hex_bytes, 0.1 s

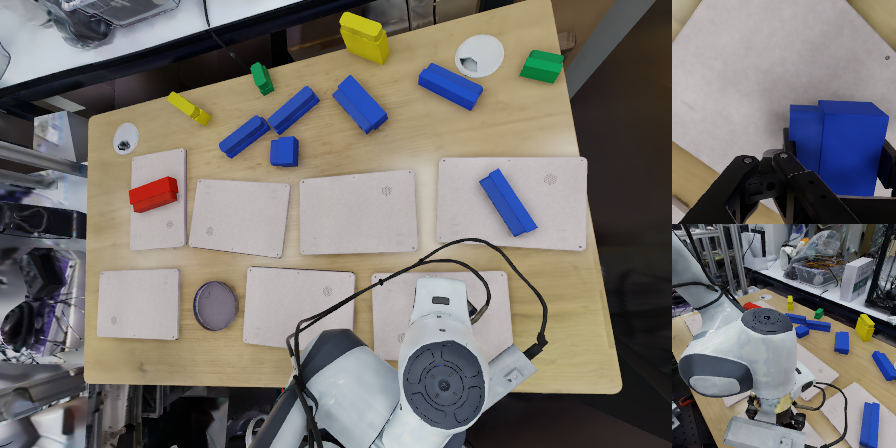R 4 653 -116, -1 100 -3, -76 -3 -65, 55. Camera 700, -28 95 11, 96 28 0

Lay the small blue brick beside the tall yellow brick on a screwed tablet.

7FE80081280180B7FED39
